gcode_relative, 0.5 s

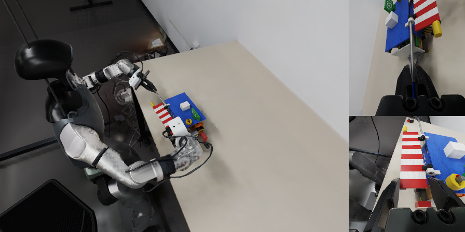R 317 -99 113, 2 88 -47, 97 9 20, 44. L 318 136 128, 58 -63 -52, -70 -5 -72, 4. Camera 117 -545 792, 26 58 -77, 92 -40 0

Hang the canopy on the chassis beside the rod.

T1 G91 G1 X0.0 Y0.0 Z0.0 A0.0 B0.0 C0.0 S0.0
T2 G91 G1 X1.1 Y-12.6 Z-0.2 A0.0 B0.0 C0.0 S0.0
